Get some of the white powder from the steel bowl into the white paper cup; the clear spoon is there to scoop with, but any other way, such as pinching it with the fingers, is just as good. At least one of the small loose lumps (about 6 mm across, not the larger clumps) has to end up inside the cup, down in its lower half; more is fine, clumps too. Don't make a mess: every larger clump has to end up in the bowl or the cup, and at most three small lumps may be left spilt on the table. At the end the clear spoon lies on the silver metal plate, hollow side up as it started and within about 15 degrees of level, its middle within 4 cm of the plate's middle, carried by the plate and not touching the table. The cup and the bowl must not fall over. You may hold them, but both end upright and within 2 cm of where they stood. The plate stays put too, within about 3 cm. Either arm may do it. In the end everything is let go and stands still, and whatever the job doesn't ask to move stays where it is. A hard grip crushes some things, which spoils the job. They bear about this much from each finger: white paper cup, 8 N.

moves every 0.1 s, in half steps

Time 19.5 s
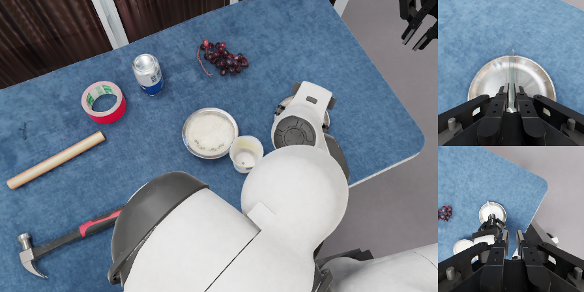C569 R574621342500600500576500436013e580554222 L549709351526582551589500455007e497588254

L501502502502500499514
L501500502502500499508
L499500503502500499507
hold
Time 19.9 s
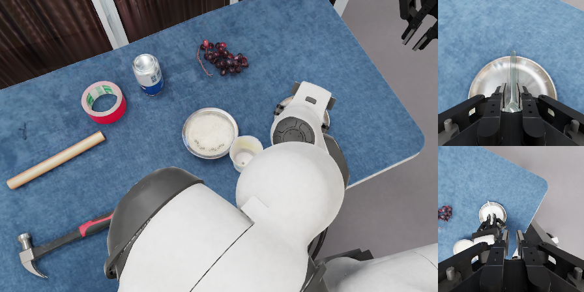C569 R574621342500600500576500436013e580554222 L549709352526582551589500455016e496588255

Le504500495
Le504500495
Le504500495
Le504500495
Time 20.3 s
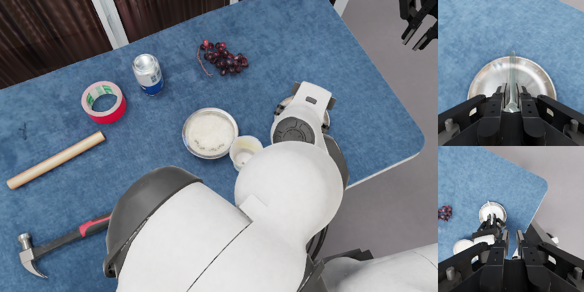C569 R574621342500600500576500436013e580554222 L549709352526582551589500455015e496588255

Le506500494
Le507500493
Le507500493
Le507500493
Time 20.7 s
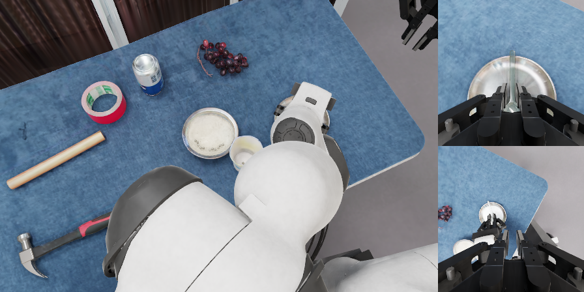C569 R574621342500600500576500436013e580554222 L549709351526582551589500455015e496588255

Le507500493
Le507500493
Le507500493
Le507500493
L497476495e509480476
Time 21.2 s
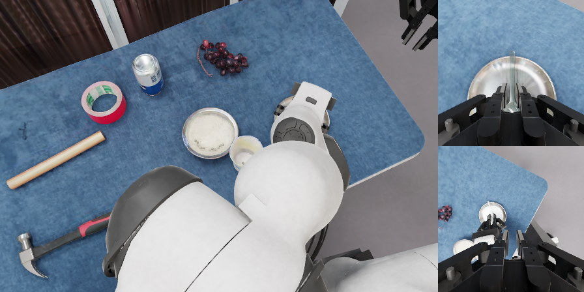C569 R574621342500600500576500436013e580554222 L549709352526582551589500455015e496587254

L494454487e511462456
L487424468
L480414451
L469424446
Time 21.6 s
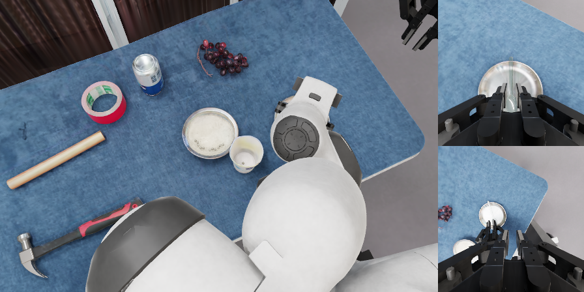C569 R574621342500600500576500436013e580554222 L546693345526581552589500455015e495576243

L469434449
L480452460
L484466470
L492486486
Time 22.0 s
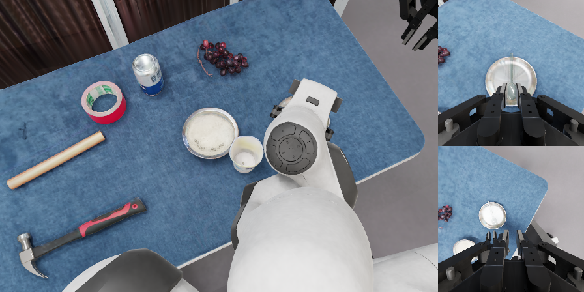C569 R574621342500600500576500436013e580554222 L543684338526581552589500455015e492568233

L495498496
hold
hold
hold
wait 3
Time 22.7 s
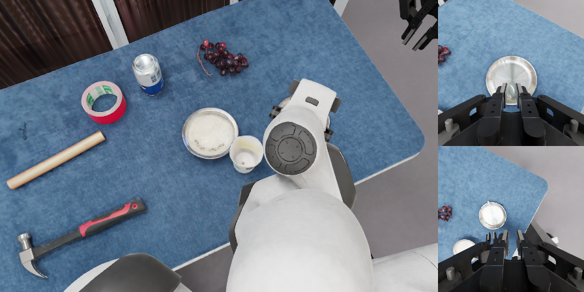C569 R574621342500600500576500436013e580554222 L542684338526582551589500455015e492567232

hold
hold
hold
hold
